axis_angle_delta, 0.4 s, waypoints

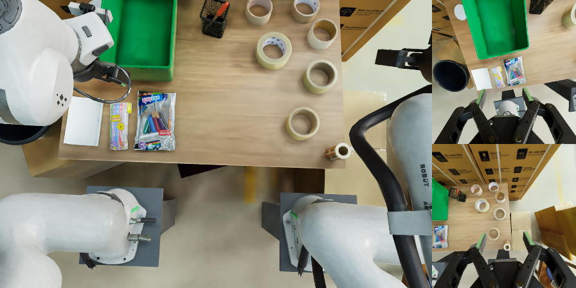R 349 -368 393, 48 0 -88, -2 -100 -1, 85. L 328 268 281, 13 -3 -99, -17 -99 0, 85. Camera 70 -4 957, 16 1 -99, 4 -100 0

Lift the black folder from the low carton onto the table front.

left position: -2.2 -12.3 -8.2; rotation: 0.64 0.10 -0.76 20.8; gripper: 8.5
